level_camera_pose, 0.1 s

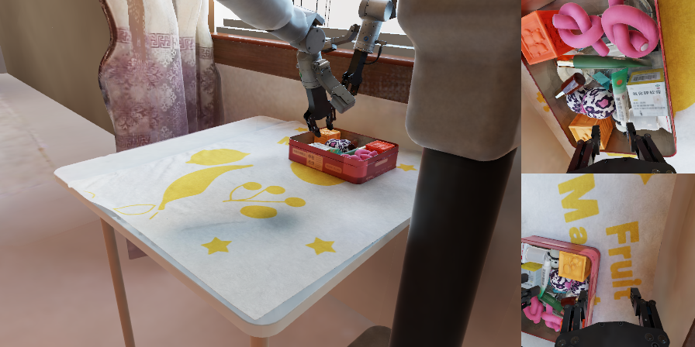R 257 241 1134, -26 96 -9, 59 23 77, 56. L 170 295 984, 26 93 24, -83 34 -43, 34. Camera 384, 0 40 92, 100 0 0
R564560533474596491559523577056 L542574496526593524417534457034

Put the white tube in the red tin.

R564560533474596491559524577056 L543563493526593525417535457050
